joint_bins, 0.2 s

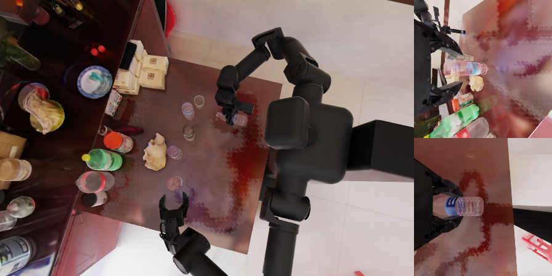R joints -31 -52 59 -113 28 -31 87, 215 -149 71, -26 10 -96, 13 99 7, 55. L joints -3 97 -18 -112 -125 -15 44, 404 316 237, 25 -62 -74, 92 38 -1, 79. Camera 275 207 1349, 4 -16 -99, -97 -24 0

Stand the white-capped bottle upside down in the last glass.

125 128 123 135 108 141 136 35 128 127 129 128 127 127 128 197
